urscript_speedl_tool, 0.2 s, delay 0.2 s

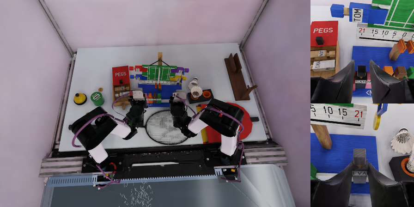R 99 902 520, -2 11 99, 100 -3 2, 24. L -93 850 513, 1 2 100, 100 -5 0, 23. Camera 978, -1 88 47, 100 2 0

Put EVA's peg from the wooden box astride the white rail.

speedl(in_tool([0.002, 0.001, 0.000, 0.00, 0.00, 0.00]), a=5) # right
rq_move(255) # right
speedl(in_tool([0.002, 0.004, 0.000, 0.01, 0.01, -0.01]), a=5) # left
rq_move(191) # left
